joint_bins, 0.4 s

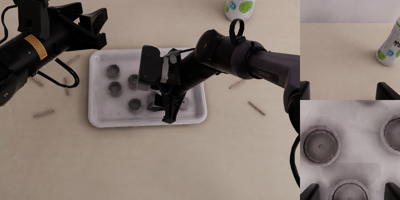R joints 30 127 -73 43 37 -91, 332 -15 16, 1 46 -89, 100 -6 -2, 47. L joints -27 86 -43 15 -20 -27, 392 110 218, 81 -48 -33, -40 -87 27, 52. Camera 6 -1 696, 42 -1 -91, 4 -100 3

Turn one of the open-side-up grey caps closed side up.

128 128 127 126 129 130 54 128 128 128 128 128 128 132
